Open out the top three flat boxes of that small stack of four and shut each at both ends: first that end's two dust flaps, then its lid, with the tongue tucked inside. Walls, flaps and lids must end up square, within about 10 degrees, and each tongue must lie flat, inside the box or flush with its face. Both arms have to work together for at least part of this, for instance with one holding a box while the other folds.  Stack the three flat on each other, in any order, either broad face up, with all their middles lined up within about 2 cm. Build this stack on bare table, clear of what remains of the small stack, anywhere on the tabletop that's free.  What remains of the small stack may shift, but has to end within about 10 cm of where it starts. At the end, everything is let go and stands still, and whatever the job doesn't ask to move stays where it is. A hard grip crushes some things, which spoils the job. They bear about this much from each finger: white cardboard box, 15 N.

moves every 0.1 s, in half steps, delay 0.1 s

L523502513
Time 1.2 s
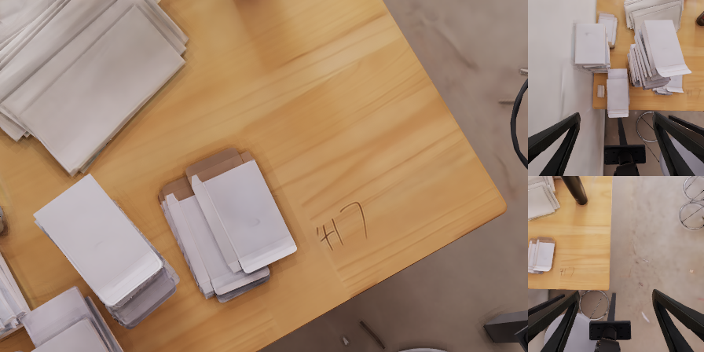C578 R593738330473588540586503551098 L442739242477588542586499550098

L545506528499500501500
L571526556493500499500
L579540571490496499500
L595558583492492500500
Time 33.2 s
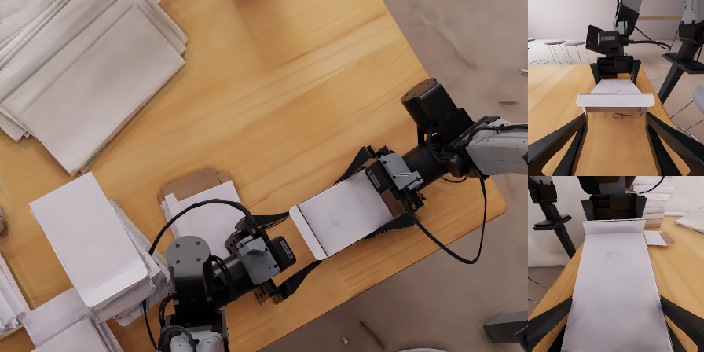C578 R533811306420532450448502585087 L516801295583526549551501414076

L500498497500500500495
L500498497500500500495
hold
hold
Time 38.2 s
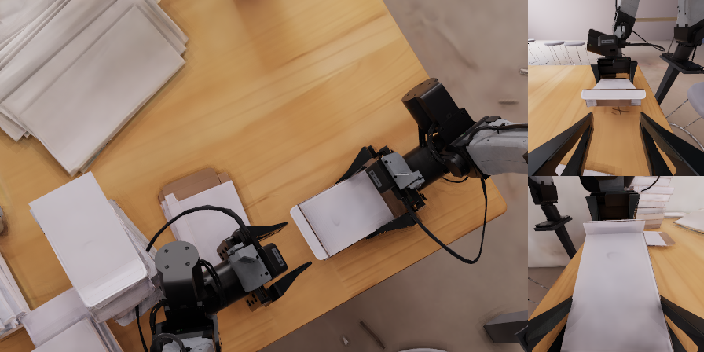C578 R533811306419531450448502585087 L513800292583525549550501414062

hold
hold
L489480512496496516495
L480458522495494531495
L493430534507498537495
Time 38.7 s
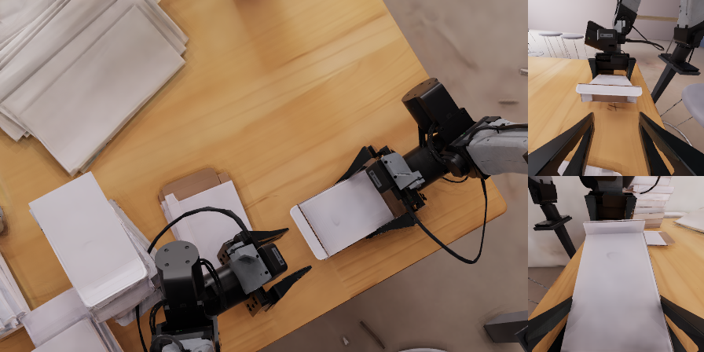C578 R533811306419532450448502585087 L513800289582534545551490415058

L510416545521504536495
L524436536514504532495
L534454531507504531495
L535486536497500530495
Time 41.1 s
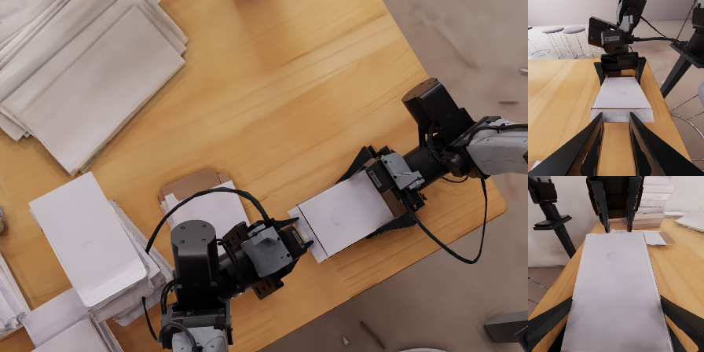C578 R533811306419532450448502585087 L515798297578536551552507415035

L529560486483504495500
L530540503489502498500
L528524520497502500500
L513520509
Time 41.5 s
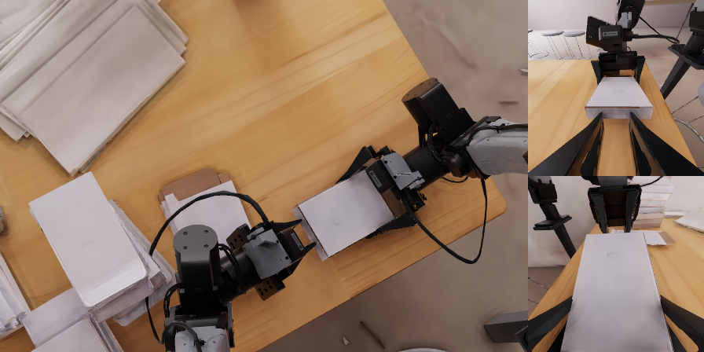C578 R533811306419532450448502585087 L517801296579535550552503415035

L503514500497502500500
L487500505497500509517
L472486509498498520517
L482470508494500536528
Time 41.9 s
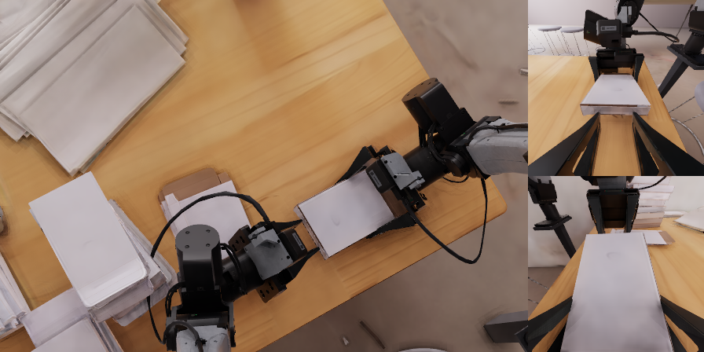C578 R533811306419532450448502585087 L517804293579541545552495415051

L491446519500504550520
L497446524499506562529
L499460527494508571521
L501496528488504568516
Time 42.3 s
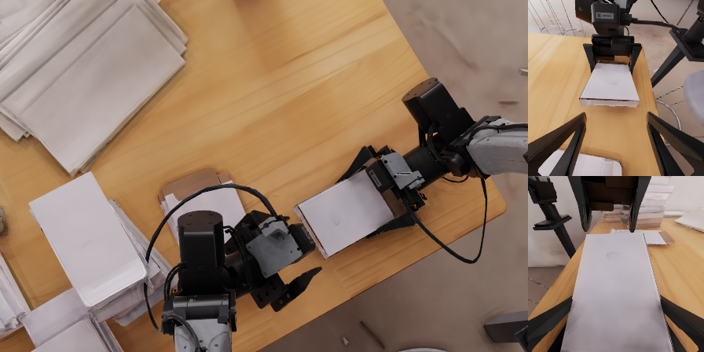C578 R533811306419532450448502585087 L515798291569561538552494415086

L500522533485502563507
L494530527489498544500
L492536520491498530500
L492532512494500519500
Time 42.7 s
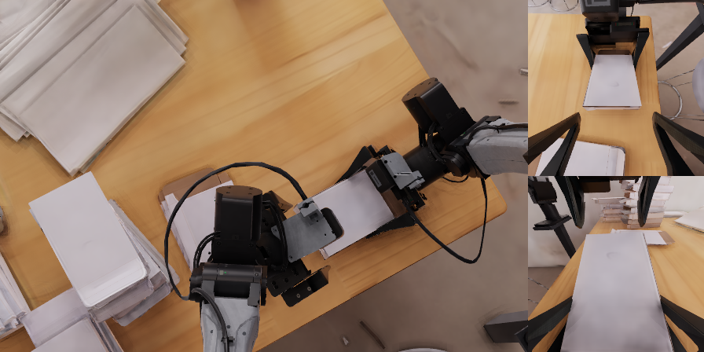C578 R533811306419532450448502585087 L516797294550581531552501414097

L498524511496502513500
L505518513497504509500
L507518510497504506500
L506514505499504504500
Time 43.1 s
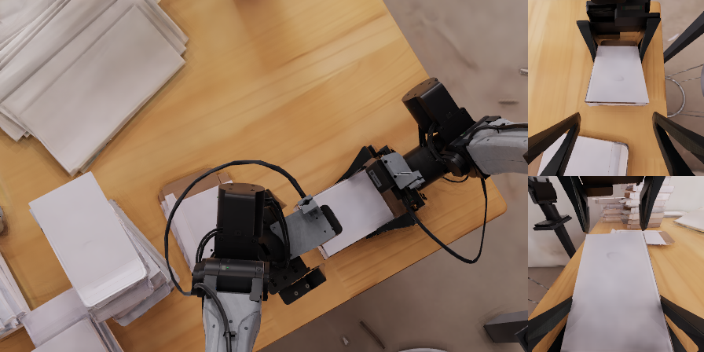C578 R533811306419532450448502585087 L515799295547583530552502414097

L503508503
hold
hold
hold
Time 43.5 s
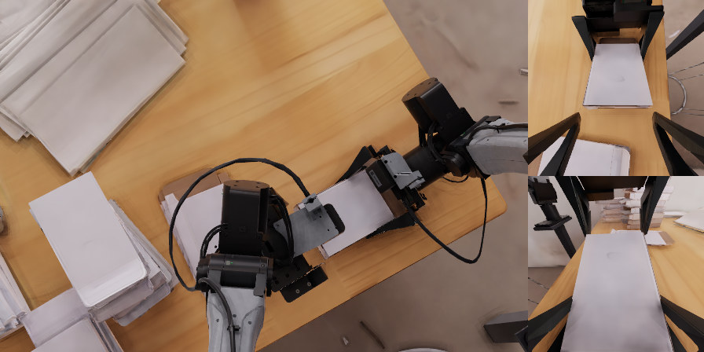C578 R533811306419532450448502585087 L515800295546584530551503414097

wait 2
L517506511
L535514524503500497500
L548520531
L549522529501496496500
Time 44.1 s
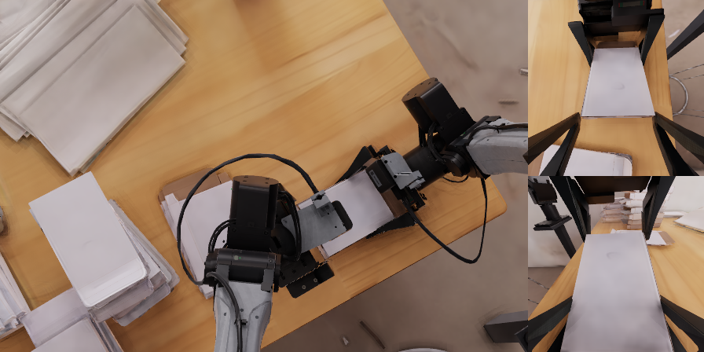C578 R533811306419532450448502585087 L520802298547583530548504413097

L545516528500494494500
L539514528500494494500
L529510525501494496500
L520508519501494496500
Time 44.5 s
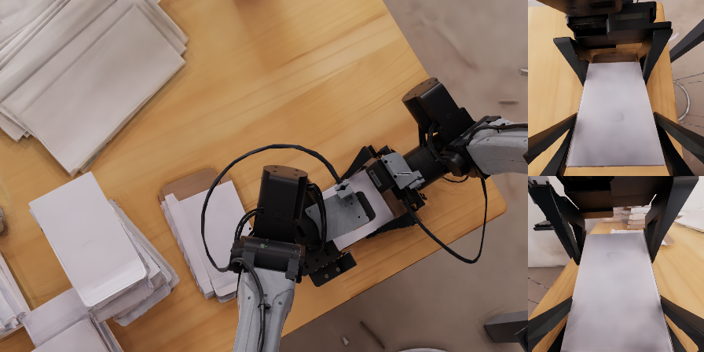C578 R533811306419532450448502585087 L528806301549582530548503412097

L509502508500494497500
L500498503497494497500
L497496503499496499495
L497496503499496499495
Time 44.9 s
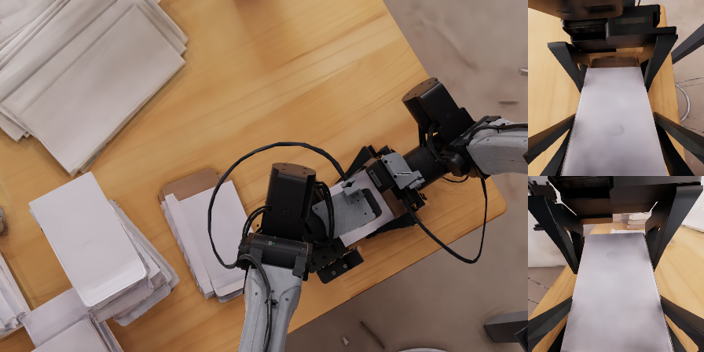C578 R533811306419532450448502585087 L529806302549582530549503413097

L497498503499496499495
hold
hold
hold
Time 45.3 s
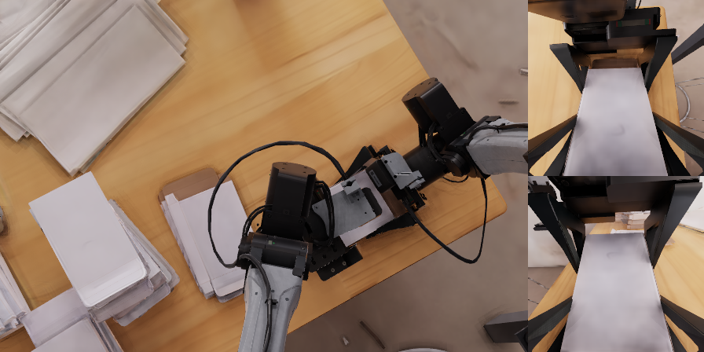C578 R533811306419532450448502585087 L529806302549582530549503413091

hold
hold
L497500500500498500495
L497500500500500500495
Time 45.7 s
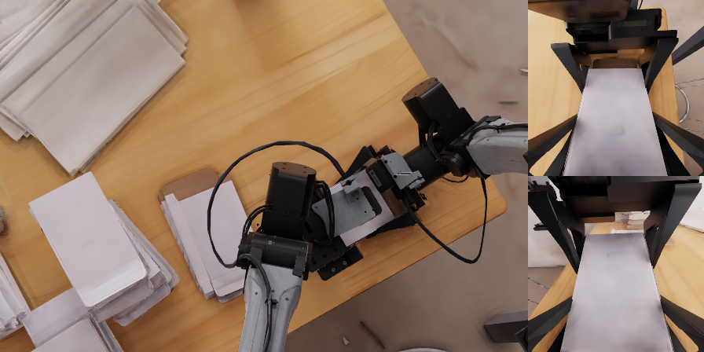C578 R533811306419532450448502585087 L529806302549582530550502413089

L497500500500500500495
L499500499500500500495
L501500499500500500495
L501500499500500500495
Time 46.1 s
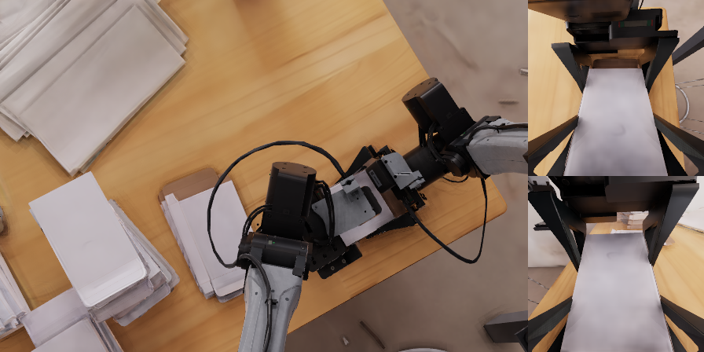C578 R533811306419532450448502585087 L529806302549582530550502413087

R500500500500500500514 L499500499500500500507
R501500499500500500512
R500500500500500500507
hold
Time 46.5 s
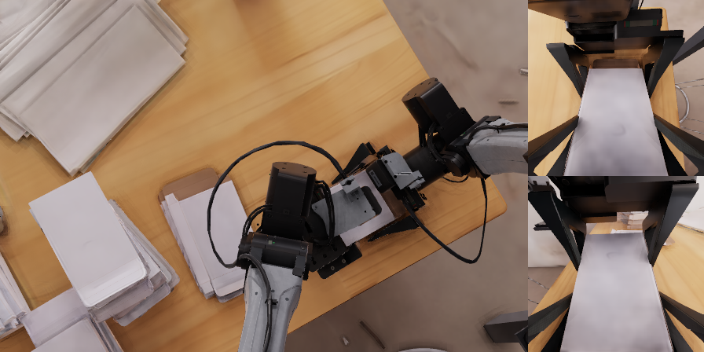C578 R533811306419532450448502585098 L529806302549582530550502413086

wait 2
R505488515506502500500 L494490495505502491500
R508474532514504500500 L488478492511506483500
R515462536518506498500 L487474488513508471500
R523452540523508496500 L490462488519508465500
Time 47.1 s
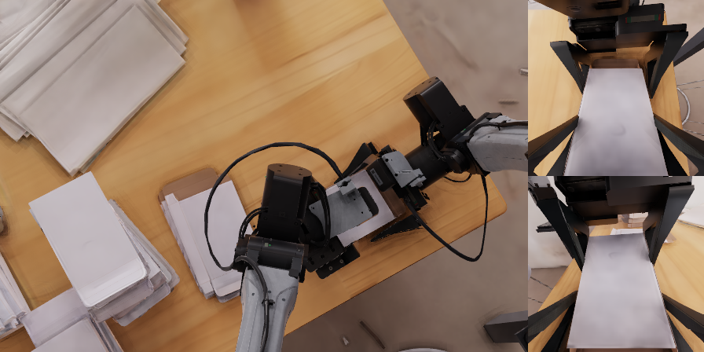C578 R535811307420533450449505586098 L528807302552579532550502413086

R529444536522508494500 L498452487521510457500
R534444534522508491500 L502446483520510453500
R536438531525508491500 L501462479514510450500
R538434530525508488500 L499476477511510447500
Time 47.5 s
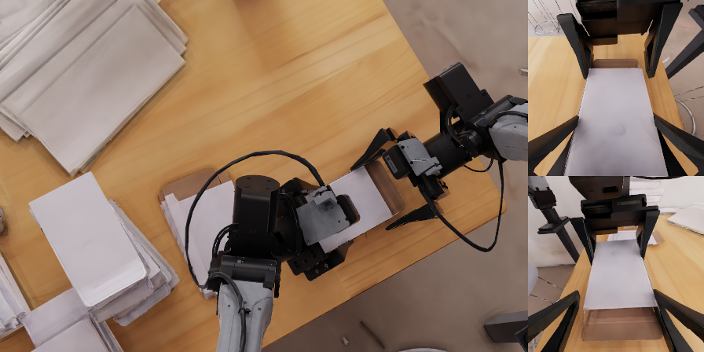C578 R541801310420539455453505588098 L527804303570560539547502412086

R535428524525508488500 L499476475510510449500
R530428520525508488500 L498478473505510450500
R524436512521508487500 L505484474501512455500
R521442504514508485500 L512490476499514460500
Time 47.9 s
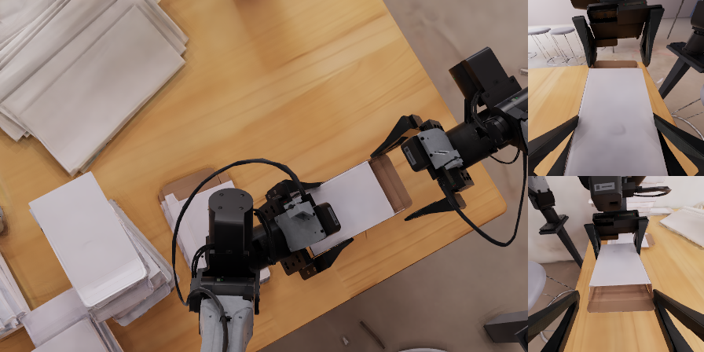C578 R546791312421546459455502590098 L527797303582538543544505410086

R517464502508506488500 L509496481495510470500
R513482504504504490500 L504498487494506480500
R507494507503504491500 L500504489493502488500
R504496507504504493500 L497508489491502492500
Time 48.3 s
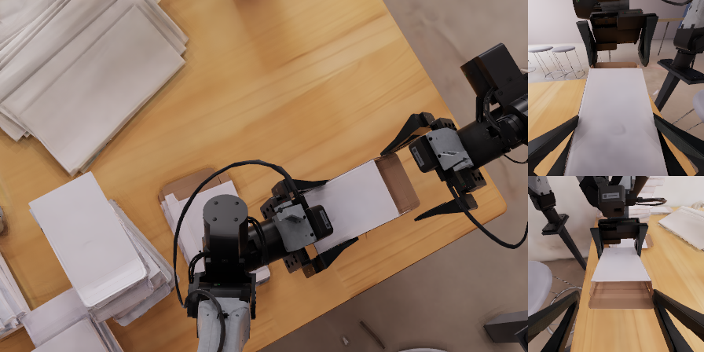C578 R548786311422550461457503590098 L529794303588524540541503409086

R504496507504504496500 L495512487491500495500
R503496506504504496500 L494514489493500496500
R503496506504502496500 L494516489494500497500
R503494506 L494516489494502497500
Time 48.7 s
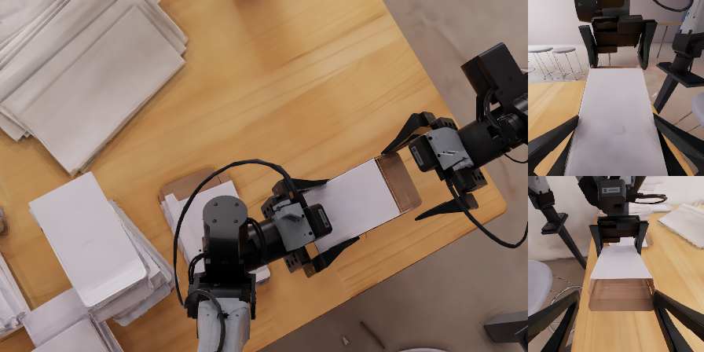C578 R548786311423551462457503590098 L529794303589523540541501409086

R502494504 L495514490
R500494506 L498506493
R500496503 L500502494
hold
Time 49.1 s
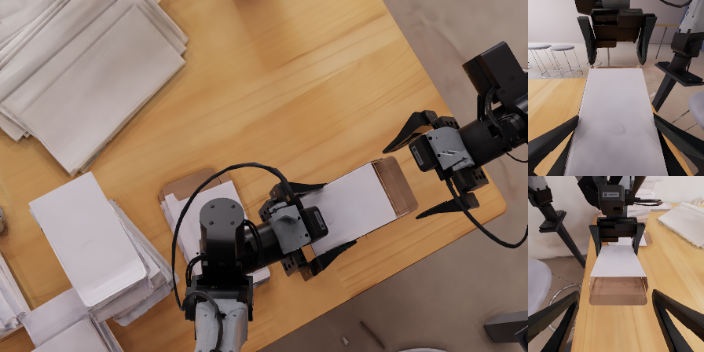C578 R548785312423552463457502590098 L528795302589523539540499409086

hold
hold
hold
R503520494480502539500
R507540490460504575500
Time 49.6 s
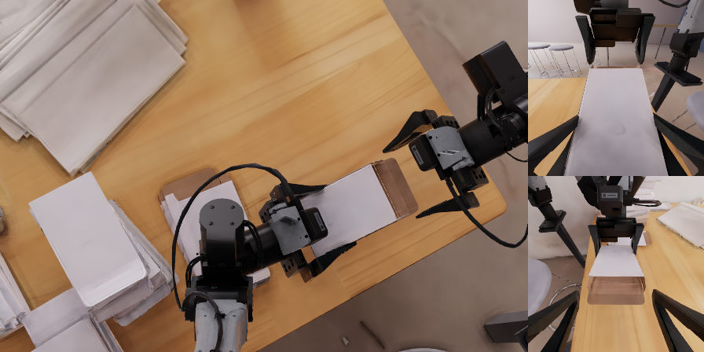C578 R548785313420550465458498591098 L528795302589523539540499408086

R511542480448498588500
R512526467447490574500
R508488471463490551500
R506482476474492531500
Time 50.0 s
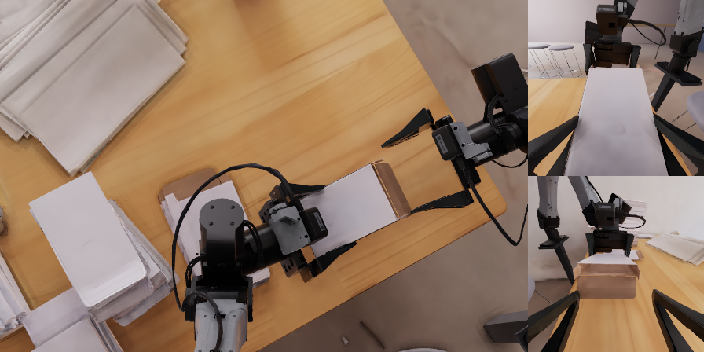C578 R548792315409512460460497592098 L528795302589523539540499408086

R508492477481494518500
R508504480483496509500
R506510481485498505500
R506514481486498503500
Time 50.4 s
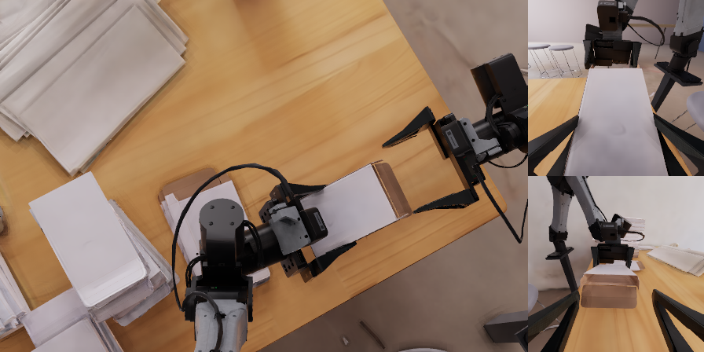C578 R548789314409505459459497591098 L528795302589523539540499408086

R505512486490498502500
R504504490493498502500
R503498494
R501496496
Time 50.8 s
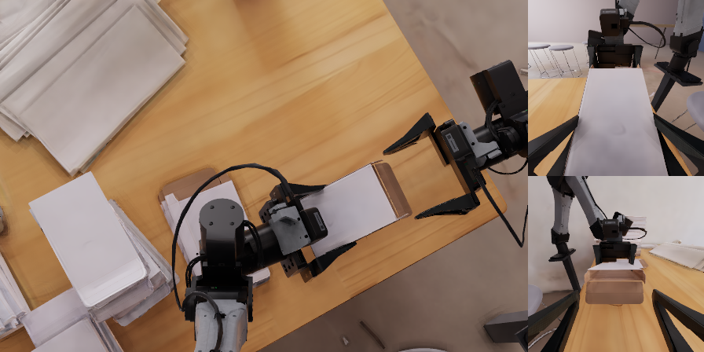C578 R549791312409504458458502591098 L528795302589523539540499408086

R501494496
R500494497
R500494497
R500494500500500506500
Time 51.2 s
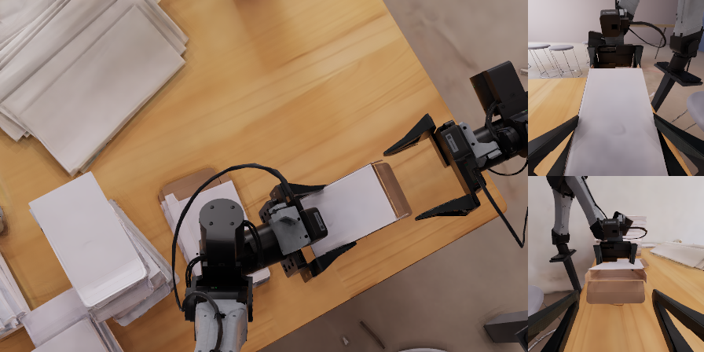C578 R549791312409504458458503591098 L528795302589523539540499408086

R500492500
R500492500
R500492500
R500492500
R500492500
R500492500
R500492500
R499492499
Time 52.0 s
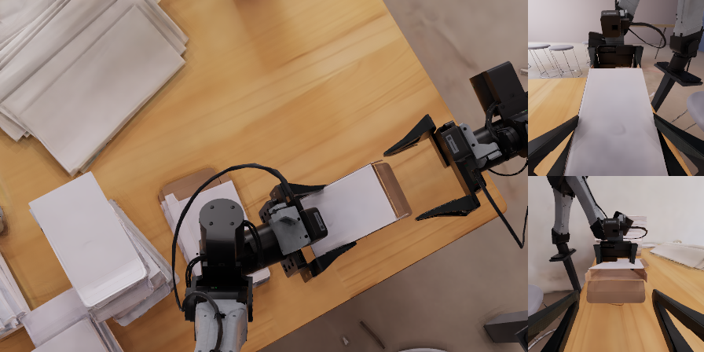C578 R549791312409504458458501591098 L528795302589523539540499408086

R500492497
R500492497
R501492496
R500490497
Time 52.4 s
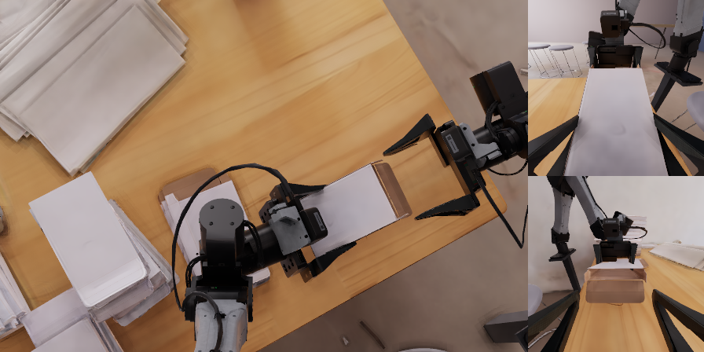C578 R549792312409504458458502591098 L528795302589523539540499408086

R500490497
R500490497
R500488497
R500488497
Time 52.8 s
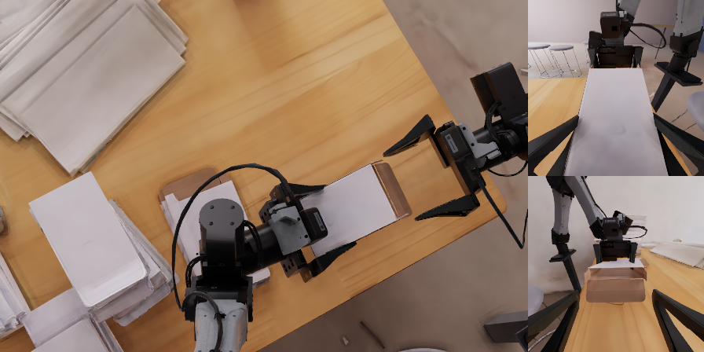C578 R549792312409504458458503591098 L528795302589523539540499408086

R500488500
R500488500500498506500
R499488499
R500490497
